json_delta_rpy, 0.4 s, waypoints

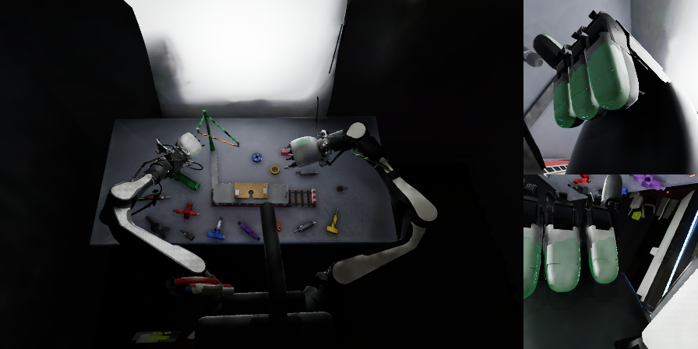R 417 -158 221, -21 -6 -98, 8 -100 4, 92, tips 24 128 69, 29 8 81, 15 70 -3, 30 67 -19, 44 66 -31. L 547 308 47, 20 28 -94, 81 -58 0, 27, tips 8 -100 85, 6 -48 89, 16 -80 19, 36 -79 13, 54 -79 7. Camera -132 25 1203, 46 -3 -89, -1 -100 2

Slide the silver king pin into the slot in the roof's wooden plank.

{"right": {"position": {"x": 0.1, "y": -0.2, "z": 0.1}, "grip": 0.93, "thumb": {"thumb_x": 0.0, "thumb_y": 0.1, "thumb_z": 0.0}, "index": {"index_x": 0.0, "index_y": -0.1, "index_z": 0.0}}, "left": {"position": {"x": 0.4, "y": -1.9, "z": -4.8}, "rotation": {"roll": 0.1, "pitch": 0.0, "yaw": 0.0}, "grip": 0.12, "thumb": {"thumb_x": 0.8, "thumb_y": 5.6, "thumb_z": -1.3}, "index": {"index_x": 0.4, "index_y": -4.0, "index_z": -1.2}}}
